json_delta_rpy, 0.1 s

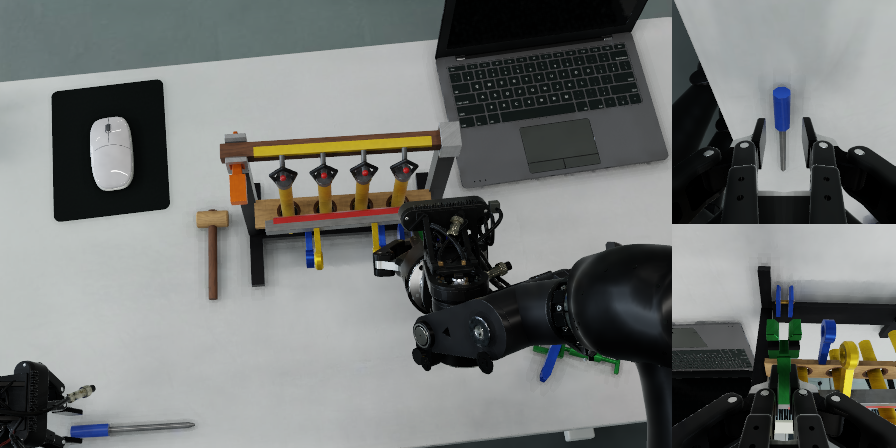R 428 -80 181, 58 -1 -82, 0 100 -1, 11. L 264 374 51, 0 -34 -94, 100 -3 1, 33. Camera 93 54 1212, 33 -3 -94, -9 -100 0

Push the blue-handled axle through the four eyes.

{"right": {"position": {"x": 1.2, "y": -0.6, "z": -2.6}, "grip": 0.00}, "left": {"position": {"x": 0.4, "y": -1.7, "z": -4.3}, "grip": 0.38}}
